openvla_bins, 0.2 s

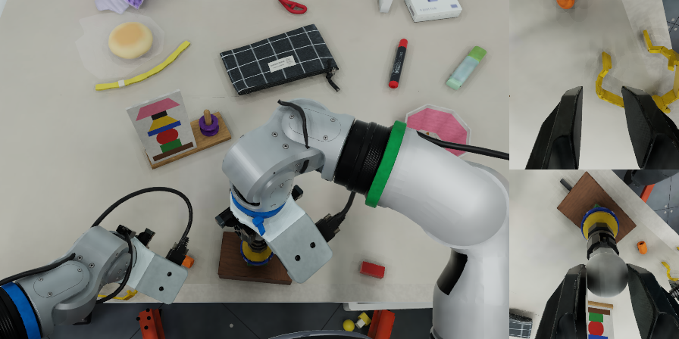R 5 71 506, -1 43 90, -77 57 -28, 32. L -179 131 604, -7 21 97, -47 86 -22, 29. Camera 671, 0 -44 -90

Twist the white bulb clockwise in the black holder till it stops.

129 129 131 128 128 128 0 128 128 128 128 128 128 87
